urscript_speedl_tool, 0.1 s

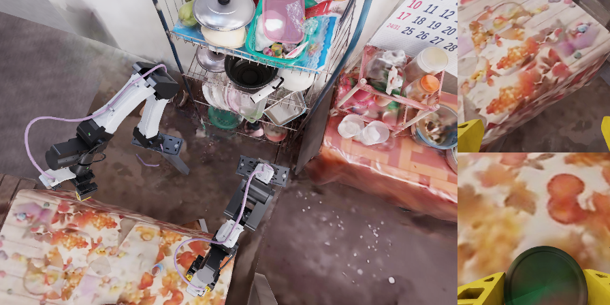R -113 1041 -238, -43 62 -66, -85 -3 52, 55. L -519 856 99, -56 64 -53, -69 0 72, 93. Camera 868, 0 97 24, 100 0 0

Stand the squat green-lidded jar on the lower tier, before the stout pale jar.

speedl(in_tool([0.060, 0.004, -0.058, 0.00, -0.07, 0.00]), a=5) # right
rq_move(218) # right
speedl(in_tool([0.000, 0.000, 0.000, 0.00, 0.00, 0.00]), a=5) # left
rq_move(0) # left
